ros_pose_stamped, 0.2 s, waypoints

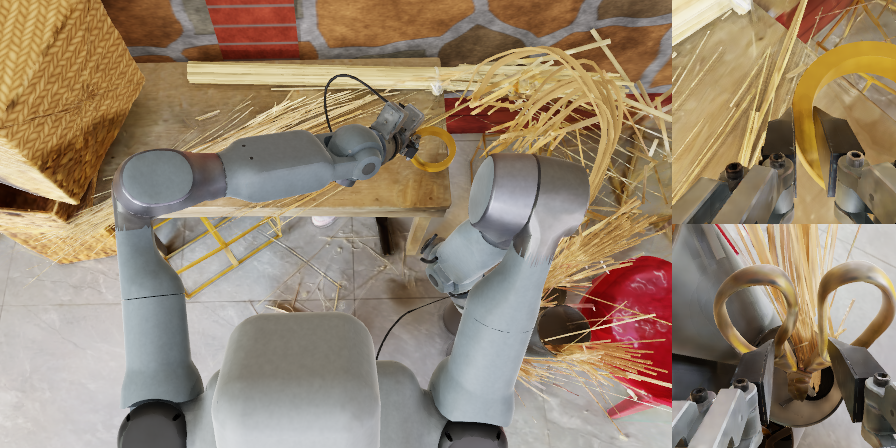R 168 -379 382, -34 -44 -83, -63 76 -15, 34. L 607 -218 495, 51 -49 -70, -69 -72 0, 12. Camera -8 -36 1572, 35 0 -93, -2 -100 -1
right_pose: {position: {x: 0.1678, y: -0.3787, z: 0.3818}, orientation: {x: 0.305, y: -0.906, z: 0.163, w: 0.243}}
right_gripper: {position: 0.0344}
left_pose: {position: {x: 0.6068, y: -0.2178, z: 0.4946}, orientation: {x: 0.856, y: -0.346, z: 0.357, w: 0.143}}
left_gripper: {position: 0.0120}

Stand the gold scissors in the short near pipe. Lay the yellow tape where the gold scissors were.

right_pose: {position: {x: 0.1668, y: -0.3803, z: 0.3748}, orientation: {x: 0.310, y: -0.900, z: 0.167, w: 0.257}}
right_gripper: {position: 0.0000}
left_pose: {position: {x: 0.6002, y: -0.2317, z: 0.4821}, orientation: {x: 0.855, y: -0.349, z: 0.354, w: 0.148}}
left_gripper: {position: 0.0000}
